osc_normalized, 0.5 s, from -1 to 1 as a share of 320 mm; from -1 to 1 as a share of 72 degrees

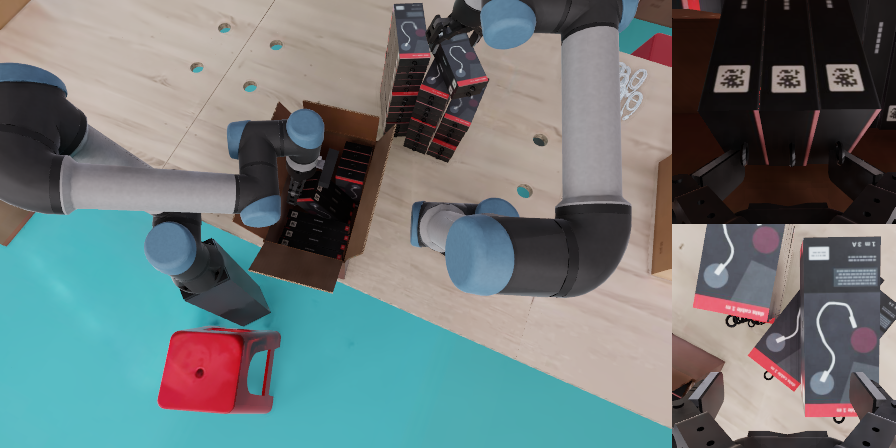R 348 -295 435, 18 3 -98, 15 -99 -1, 85. L 165 83 168, 5 14 -99, -94 34 0, 62. Camera -308 15 1122, 35 -2 -94, -8 -100 -1

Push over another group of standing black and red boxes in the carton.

[0.000, 0.000, 0.000, 0.000, 0.000, 0.000, -1.00, 0.002, 0.001, -0.011, 0.022, -0.009, 0.000, -0.45]
